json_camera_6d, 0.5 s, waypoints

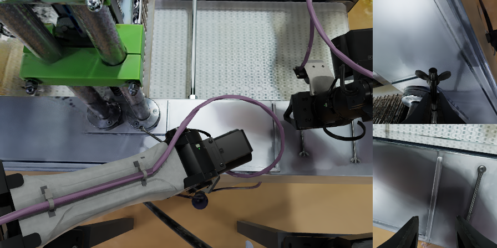R 229 -18 633, -22 12 97, 97 -8 24, 34. L -29 54 642, -18 -9 98, -55 84 -2, 5. Camera 696, 0 -26 -97
{"right": {"position": [0.229, -0.018, 0.633], "rotation": [-0.103, -0.989, 0.104, 0.969, -0.076, 0.235], "gripper": 0.034}, "left": {"position": [-0.029, 0.054, 0.642], "rotation": [0.816, 0.541, 0.204, -0.549, 0.835, -0.021], "gripper": 0.005}}

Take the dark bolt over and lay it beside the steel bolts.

{"right": {"position": [0.139, -0.014, 0.630], "rotation": [-0.176, -0.885, 0.432, 0.914, 0.016, 0.406], "gripper": 0.033}, "left": {"position": [0.009, 0.053, 0.638], "rotation": [0.545, 0.830, 0.118, -0.838, 0.544, 0.047], "gripper": 0.000}}
